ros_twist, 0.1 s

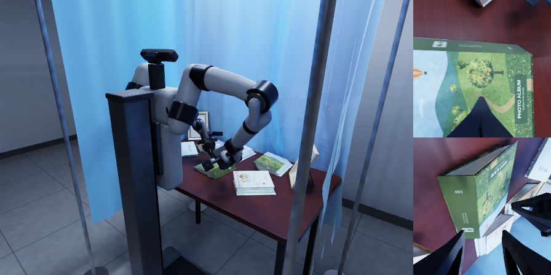R 249 -106 95, 45 62 -65, 8 69 72, 37. L 329 3 72, -27 -61 -74, -96 14 23, 0. Camera -636 -760 626, 72 60 -34, 64 -77 0

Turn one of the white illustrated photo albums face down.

right_twist: {linear: {x: -0.009, y: -0.109, z: -0.009}, angular: {x: 0.02, y: 0.23, z: -0.11}}
right_gripper: {position: 0.026}
left_twist: {linear: {x: -0.006, y: -0.109, z: 0.007}, angular: {x: -0.11, y: 0.11, z: 0.03}}
left_gripper: {position: 0.000}
